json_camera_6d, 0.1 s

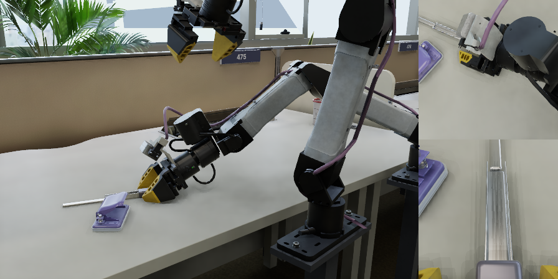R -147 121 947, -83 54 -17, -35 -25 91, 50. L -21 -167 823, -35 75 56, 72 -16 67, 94. Camera 380, 0 -96 -27
{"right": {"position": [-0.147, 0.121, 0.947], "rotation": [-0.444, -0.807, -0.389, -0.346, -0.246, 0.905], "gripper": 0.050}, "left": {"position": [-0.021, -0.167, 0.823], "rotation": [-0.599, -0.637, 0.485, 0.720, -0.163, 0.675], "gripper": 0.094}}

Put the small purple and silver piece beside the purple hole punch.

{"right": {"position": [-0.141, 0.108, 0.946], "rotation": [-0.446, -0.807, -0.386, -0.346, -0.242, 0.906], "gripper": 0.050}, "left": {"position": [-0.021, -0.167, 0.823], "rotation": [-0.599, -0.638, 0.484, 0.720, -0.164, 0.675], "gripper": 0.094}}
